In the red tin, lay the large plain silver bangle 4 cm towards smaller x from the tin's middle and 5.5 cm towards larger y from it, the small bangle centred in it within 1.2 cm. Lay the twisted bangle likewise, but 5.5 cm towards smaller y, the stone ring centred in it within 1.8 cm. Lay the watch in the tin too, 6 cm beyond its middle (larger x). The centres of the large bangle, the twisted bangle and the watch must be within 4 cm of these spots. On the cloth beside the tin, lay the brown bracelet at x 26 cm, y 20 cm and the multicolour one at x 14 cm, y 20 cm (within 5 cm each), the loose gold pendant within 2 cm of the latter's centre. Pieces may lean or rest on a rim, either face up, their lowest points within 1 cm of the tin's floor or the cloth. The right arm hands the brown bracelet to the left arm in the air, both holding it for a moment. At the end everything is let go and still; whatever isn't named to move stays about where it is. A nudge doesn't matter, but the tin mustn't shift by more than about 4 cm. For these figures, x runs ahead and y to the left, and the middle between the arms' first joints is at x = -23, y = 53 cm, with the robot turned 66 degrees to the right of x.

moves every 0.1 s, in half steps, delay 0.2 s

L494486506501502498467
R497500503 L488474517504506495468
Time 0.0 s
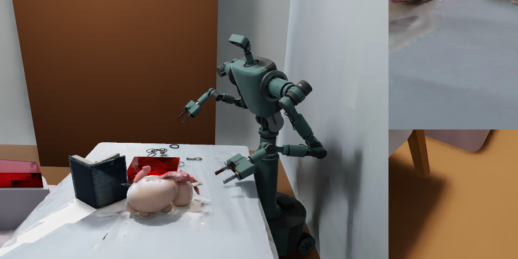C520 R478688817426563475466497594086e590672868 L526691612412537470468502595086e656679655

R497500503 L467458541505516487483
L446452564507524479500
L428450579508532471500
L421452589506538464500
L416452592502542463500
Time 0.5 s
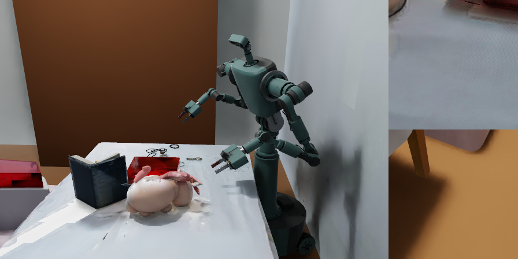C520 R478688817426563475466497594086e590672868 L516682624417553486484501599055e636680640

L414456591499546460500
L416460592495544458500
L416458590492542461500
L417462594491540465500
L415464593490536469500
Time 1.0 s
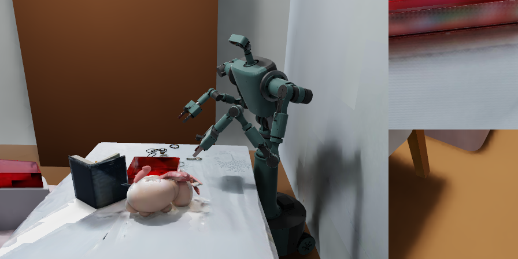C520 R478688817426563475466497594086e590672868 L494672648444582514525501597054e582668622

L417468594493524478500
L417468594496514488500
L417478594498508495500
L416480596e444444595
L432488580e461456590
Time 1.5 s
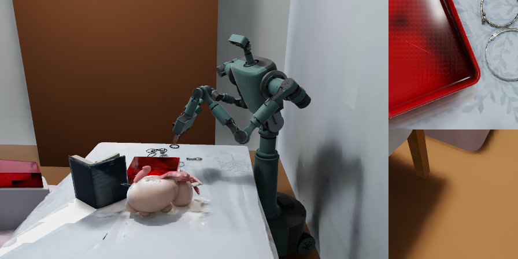C520 R478688817426563475466497594086e590672868 L470665672463591518543500590054e551645634

L448494565
L465500547
L476504532
L487508519e498496537
L494510513e502506537
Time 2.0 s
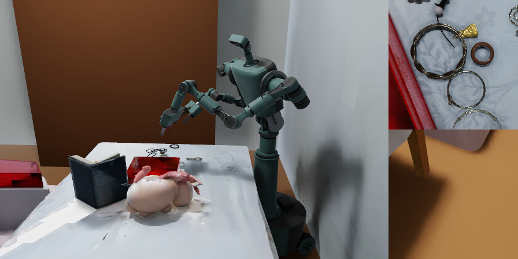C520 R478688817426563475466497594086e590672868 L457664687463591518544500590054e543635650

L499508510
L502504505
L503504503
L501504503
L501502503
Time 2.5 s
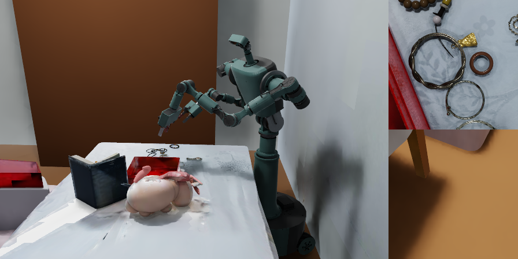C520 R478688817426563475466497594086e590672868 L456664688463591518544500590054e543635655

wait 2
L504514501499498497500
L506524502498496495500
L511548504494486485500
L517568506491478478500e501496547
L520578509491476476500e500486555
L522584510493472472500
L514568507494482481500
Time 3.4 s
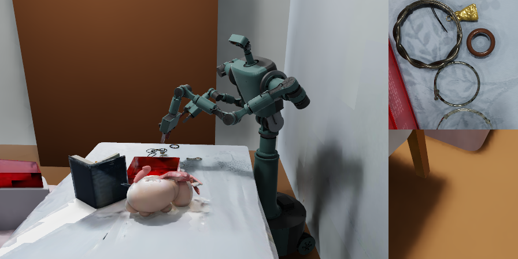C520 R478688817426563475466497594086e590672868 L460679689476597508531500595054e543634661

L505544504496492492500
L502532501
L500524500
L500516500
L500510500
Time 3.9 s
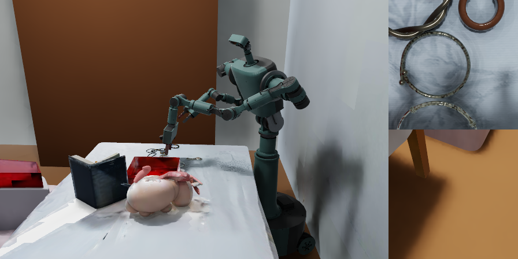C520 R478688817426563475466497594086e590672868 L461692690485599503521500598054e542630666

L500506500
hold
hold
hold
hold
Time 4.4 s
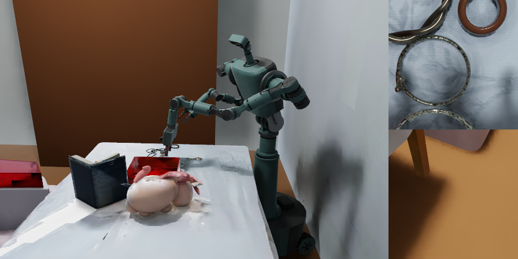C520 R478688817426563475466497594086e590672868 L462694690485599503521500598054e542630666

L506514500499506496467
L514528503498514493467
L518542504497522490482
L520558505496526486495
L509544503498514493500
L502532501
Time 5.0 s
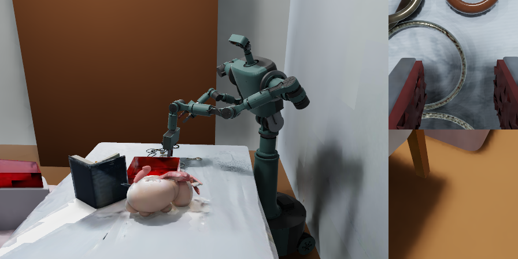C520 R478688817426563475466497594086e590672868 L466704691493600503535500593022e542628667

L497520501
L497510501
L498504499
hold
hold
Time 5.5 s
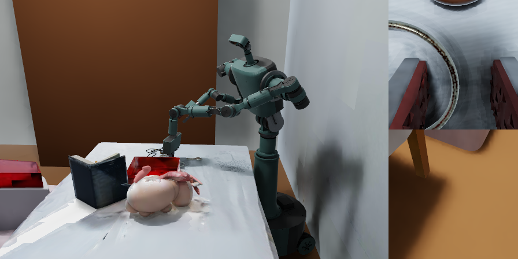C520 R478688817426563475466497594086e590672868 L466708691492600503537500593021e542627668

hold
L500500500500500500479
L500500500500500500479
L500500500500500500494
L500500500500500500495
L500500500500500500495
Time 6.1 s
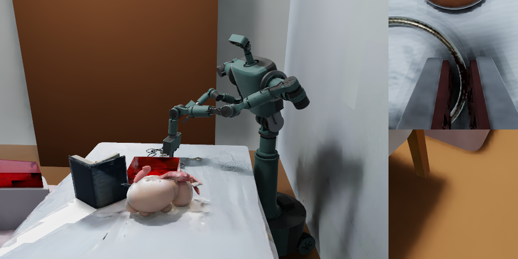C520 R478688817426563475466497594086e590672868 L466708691492600503537500593005e542627668

L500500500500500500495
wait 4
L500484500
L500466500
L501436496500496500495
L502410494501492503495
L497410465501490504495
L493418434501488503495
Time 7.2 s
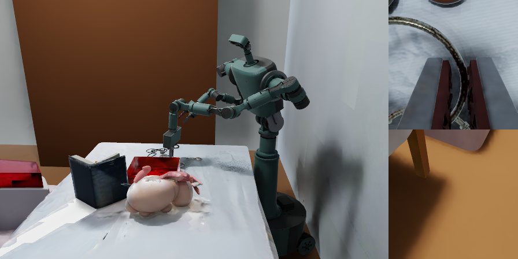C520 R478688817426563475466497594086e590672868 L466694692490599504535500594005e542629665

L489462403501486504495
L483500384502484507495
L487544390501484503495
L489572403501486503495
L494576439501490503495
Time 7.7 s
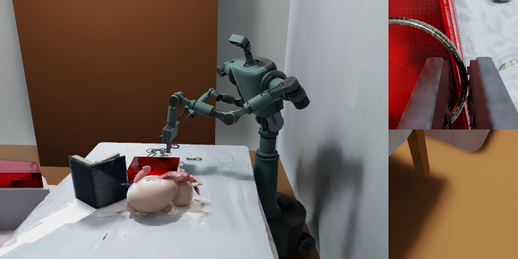C520 R478688817426563475466497594086e590672868 L462688666486599503521500598005e543634654

L498572470499494502495
L499554489
L501538498e504508512
L500524500
L499514502
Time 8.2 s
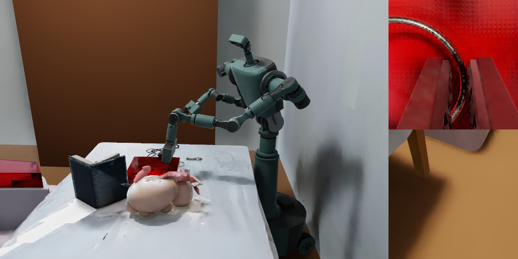C520 R478688817426563475466497594086e590672868 L461704657485599502516500599005e545639649

L500506500
hold
hold
hold
hold
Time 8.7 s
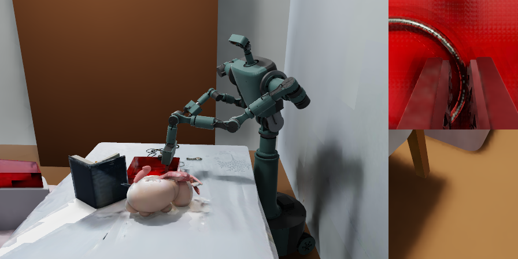C520 R478688817426563475466497594086e590672868 L461706657485599502516500599005e546640650

L500498500500500500514
L500496500500500500510
L500484500
L500472500
L506444506501478504500
L510418514501458511500
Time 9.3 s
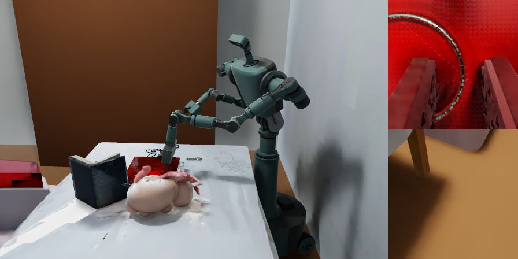C520 R478688817426563475466497594086e590672868 L462703657485599502516500599015e546641651

L519420532501444515500
L532434547499434516500
L541454560497432516500
L543468566495432515500
L549490574491434514500e536518603
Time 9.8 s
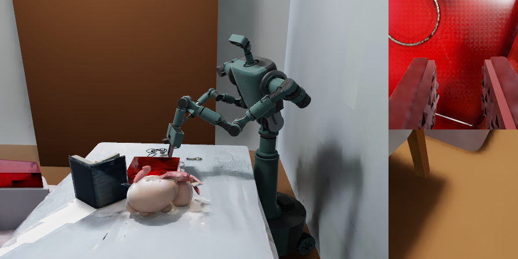C520 R478688817426563475466497594086e590672868 L467683666473596489460499592015e551648663

L552504581491434514500e538510606
L540528562493454508500
L522546539494472504500
L511542517497486501500
L504532506
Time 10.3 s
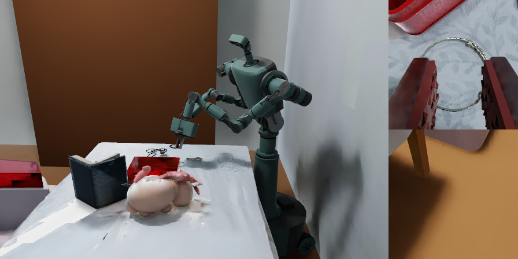C520 R478688817426563475466497594086e590672868 L478687683474591468420498560015e559652682

L500520500
L500514500
L500506500
hold
hold
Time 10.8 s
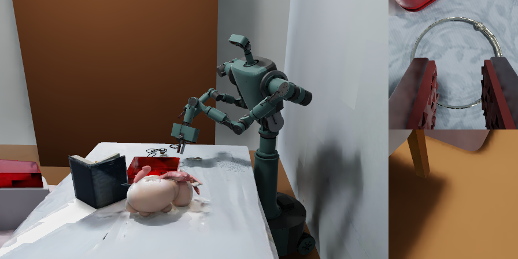C520 R478688817426563475466497594086e590672868 L478692684475591468420499560015e560654683

hold
L498514495500498500540
L493530489500498500540
L490548486500498500540
L489562483500498500527
L493550489500500500509
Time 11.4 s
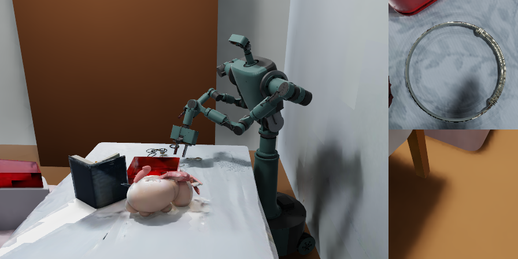C520 R478688817426563475466497594086e590672868 L477698682474591468419498559066e561655682

L499536497
L500524500
L502514501
L500504500
hold
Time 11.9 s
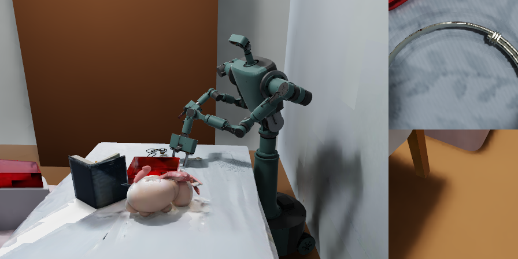C520 R478688817426563475466497594086e590672868 L476707681475591468419498559075e562657680

hold
hold
L500500500500500500460
L500500500500500500460
L500500500500500500460
L500500500500500500460
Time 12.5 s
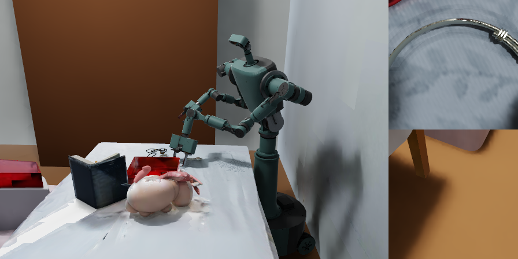C520 R478688817426563475466497594086e590672868 L476707681475591468419499559063e562657680

L500500500500500500460
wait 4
L500484500
L500466500
L500436500501512498490
L502408501503522499490
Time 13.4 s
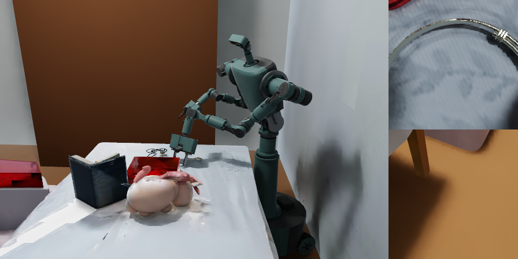C520 R478688817426563475466497594086e590672868 L476705680475591467419499558063e561656680

L495390496503532499490
L492382491503540497490
L481382470504546495490
L470390452504550495490
L455422427503550497490
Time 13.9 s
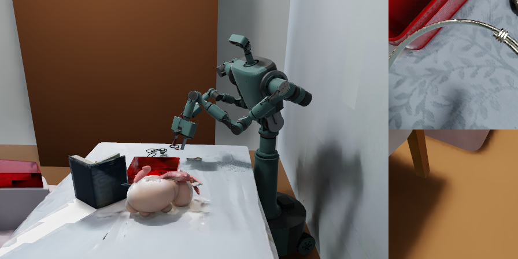C520 R478688817426563475466497594086e590672868 L475675678470593480445500583063e555650675

L444452411503550497490
L446508412501548496490e476472428
L451554420499548496490e492490432
L468592445500544494490
L480610466500538494490
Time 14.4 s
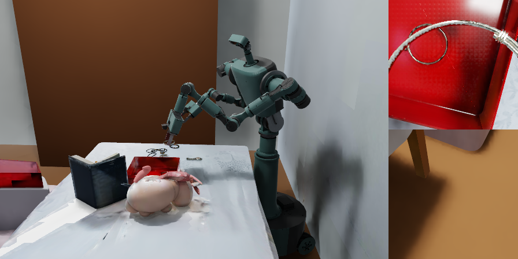C520 R478688817426563475466497594086e590672868 L462672657469595497491500600063e547642658

L493598485499528496490
L498576495501520498490
L500556500501512498490
L502538501
L500524500
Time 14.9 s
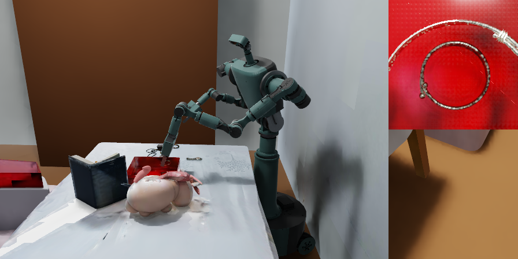C520 R478688817426563475466497594086e590672868 L459694653472596505516499599063e549646649

L500514500
L500506500
hold
hold
hold
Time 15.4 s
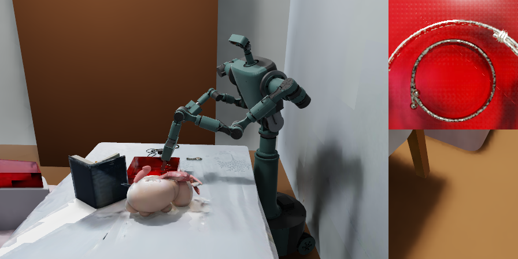C520 R478688817426563475466497594086e590672868 L459697653472596505516499599063e550648649

L501516498
L499530497
L501534496
L501532496
L501522498
L500512500
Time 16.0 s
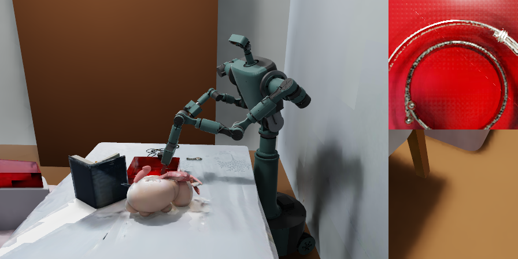C520 R478688817426563475466497594086e590672868 L458704653471596505516499599063e551649649

L500506500
hold
hold
hold
L500498500500500500514
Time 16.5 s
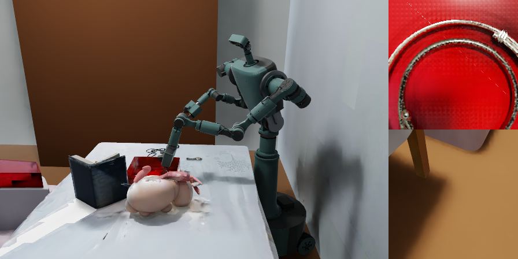C520 R478688817426563475466497594086e590672868 L458705653472596505516499599063e552650649

L500494500500500500511
L501484498500500500506
L500476500
L499450502501492504500
L499424502501482509500
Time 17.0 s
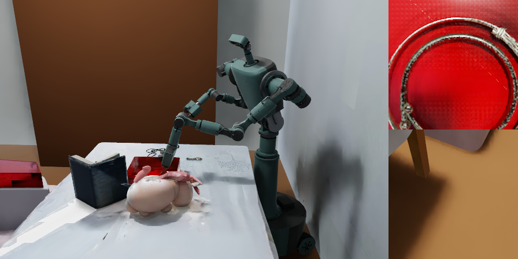C520 R478688817426563475466497594086e590672868 L459703652472596505516499599074e552650650

L501424534501472515500
L501430566500464519500
L504454594499458523500
L503472607498454525500
L507490616496454524500
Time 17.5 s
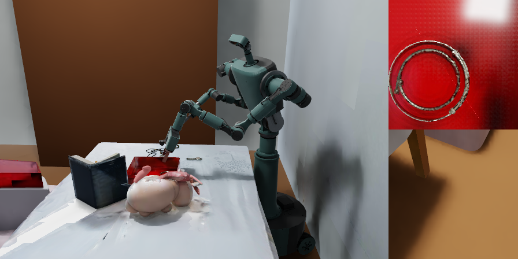C520 R478688817426563475466497594086e590672868 L458684663456590493485500599073e554652661

L505500614492452525500
L507516610489460520500
L506526606490468516500
L504534569494478511500
L500540538496488505500
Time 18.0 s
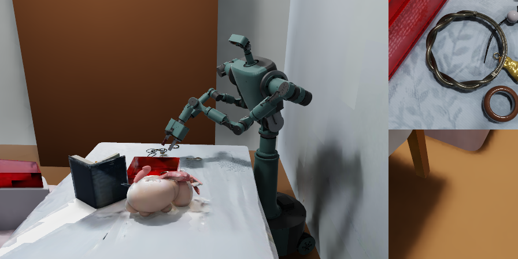C520 R478688817426563475466497594086e590672868 L460686692448578466445500584073e560653683

L499534515
L501528504
L500518500
L500512500
L500506500
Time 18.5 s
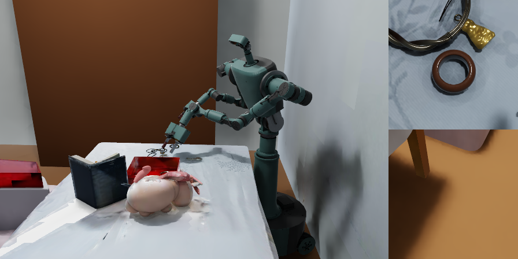C520 R478688817426563475466497594086e590672868 L460694698448576463442500581073e560650688

hold
hold
hold
L491508490500500500469
L482516483500500500469
L478530478500500500484
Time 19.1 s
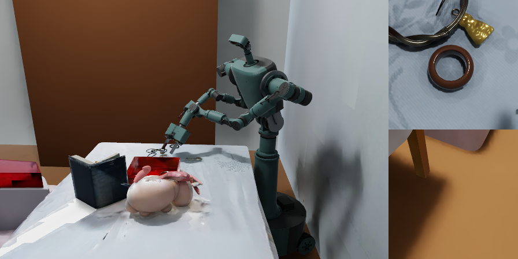C520 R478688817426563475466497594086e590672868 L459696698448577463442500581059e559650687

L475542474
L486538485
L497528497
L500518500
L500510500
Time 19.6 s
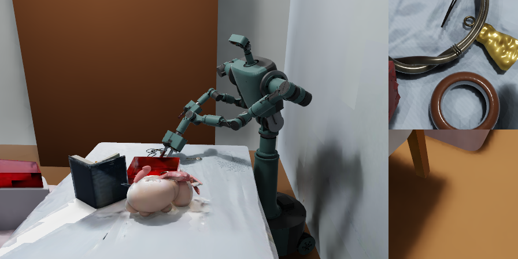C520 R478688817426563475466497594086e590672868 L455705693448577463442500581043e557648684

L498504499
hold
hold
hold
hold
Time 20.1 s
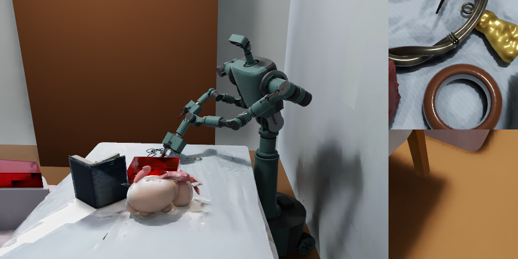C520 R478688817426563475466497594086e590672868 L455707693448577463442500581043e557648684

L500500500500500500460
L500500500500500500460
L500500500500498500472
L500500500500500500472
L500500500500500500472
L500486500
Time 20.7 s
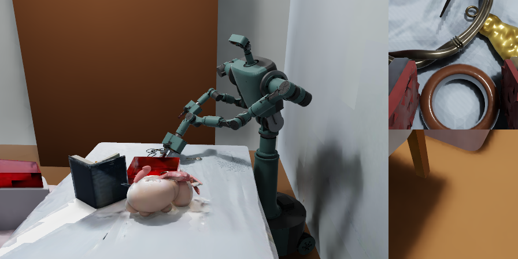C520 R478688817426563475466497594086e590672868 L455706693448576462441500581028e557648684

L500470500
L496444492500514500490
L492424487500528500490
L478424459502542501490
L466432431500556500490
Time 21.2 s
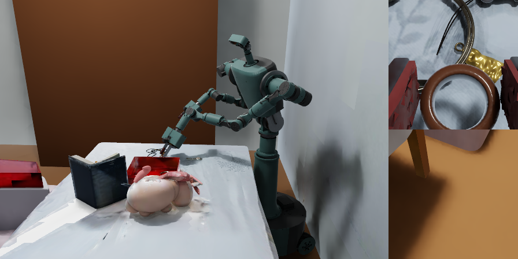C520 R478688817426563475466497594086e590672868 L453693692443576468451500587028e558651679

L457452415502564501490
L450472407502566501490
L449498402502566501490
L450520400500566500490
L457546415499556502490
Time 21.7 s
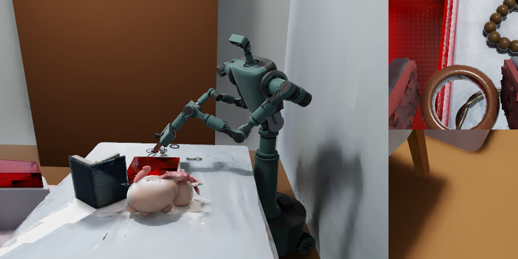C520 R478688817426563475466497594086e590672868 L442684671436576508513500599028e556655657

L464566433502548501490
L480568459501532498490
L489548483504516501490
L496538499502508501490
L500528500
